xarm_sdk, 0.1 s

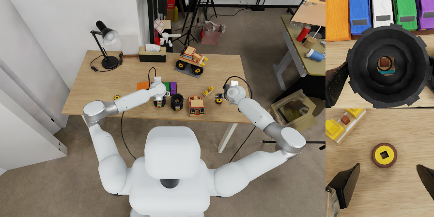R 635 -380 89, 49 -5 -87, -11 -99 0, 76. L 648 63 93, 49 -1 -87, 2 -100 2, 92. Camera -171 20 1177, 55 2 -84, 2 -100 -1
right.set_servo_cartesian([634.6, -379.6, 88.6, -179.9, -29.8, -6.5])
right.set_gripper_position(643)
left.set_servo_cartesian([648.3, 63.0, 93.5, 178.9, -29.6, 1.5])
left.set_gripper_position(776)

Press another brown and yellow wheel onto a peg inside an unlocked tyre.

right.set_gripper_position(635)
left.set_servo_cartesian([652.7, 65.3, 82.7, 179.4, -29.7, 1.5])
left.set_gripper_position(652)
